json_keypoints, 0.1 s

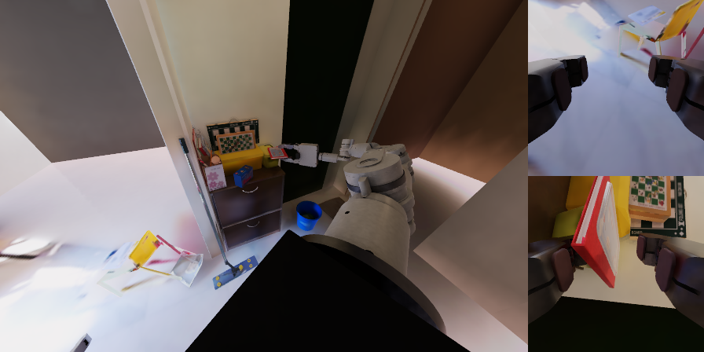R 627 -906 158, 98 13 -14, 15 -2 99, 76. L 668 429 -232, 74 0 -67, 2 -100 2, 102. Base. Head -50 36. Camera 33 -46 670, 54 -61 -58, -75 -66 -1
{"right": {"points": [509.6, -922.1, 174.8, 620.3, -905.1, 110.2, 634.3, -907.2, 205.4]}, "left": {"points": [579.0, 428.9, -151.1, 669.0, 368.1, -230.6, 666.4, 490.1, -233.1]}, "base": [0.0, 0.0, 0.000], "head": [-0.871, 0.628]}

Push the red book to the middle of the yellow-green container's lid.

{"right": {"points": [499.4, -923.3, 172.8, 611.0, -906.7, 109.7, 623.7, -908.5, 204.9]}, "left": {"points": [578.7, 429.2, -151.3, 668.9, 368.3, -230.6, 666.3, 490.2, -233.3]}, "head": [-0.868, 0.628]}
